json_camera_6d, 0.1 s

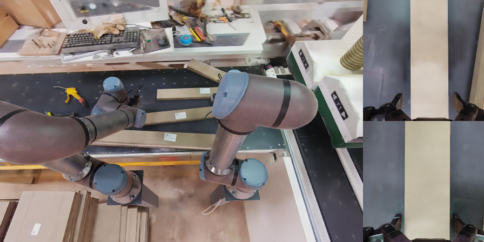R 244 -56 1118, 2 47 88, -10 -88 47, 87. L -289 -16 1080, 2 46 89, 9 88 -46, 87. Camera 975, -2 -47 -88
{"right": {"position": [0.244, -0.056, 1.118], "rotation": [-0.995, 0.098, -0.028, -0.100, -0.879, 0.467], "gripper": 0.087}, "left": {"position": [-0.289, -0.016, 1.080], "rotation": [0.995, -0.093, 0.026, 0.095, 0.882, -0.461], "gripper": 0.087}}

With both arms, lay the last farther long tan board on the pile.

{"right": {"position": [0.228, -0.054, 1.117], "rotation": [-0.995, 0.097, -0.027, -0.098, -0.880, 0.465], "gripper": 0.087}, "left": {"position": [-0.289, -0.003, 1.100], "rotation": [0.995, -0.091, 0.027, 0.093, 0.881, -0.465], "gripper": 0.087}}
